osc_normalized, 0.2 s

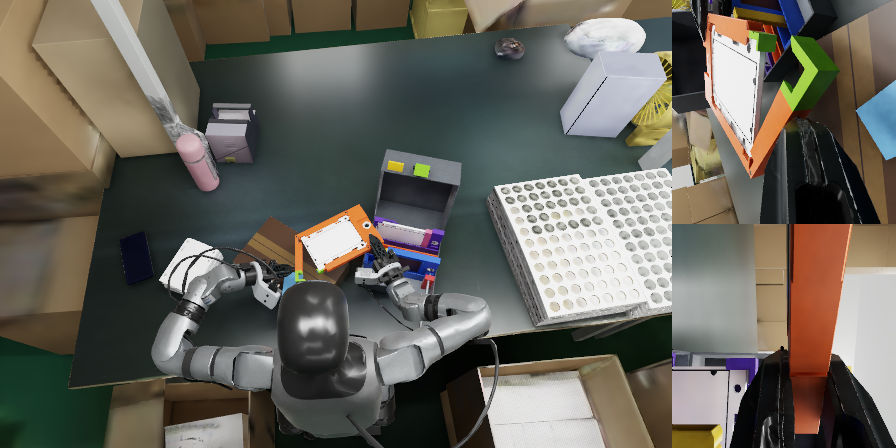R 331 -123 168, 93 38 0, 0 0 100, 14. L 256 88 171, 29 -81 -52, -36 41 -84, 0. Camera -131 -30 1120, 47 0 -88, -5 -100 -2

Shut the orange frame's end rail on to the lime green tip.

[0.000, 0.000, 0.000, 0.000, 0.000, 0.000, 1.00, -0.026, -0.055, -0.007, -0.007, 0.003, -0.012, 1.00]
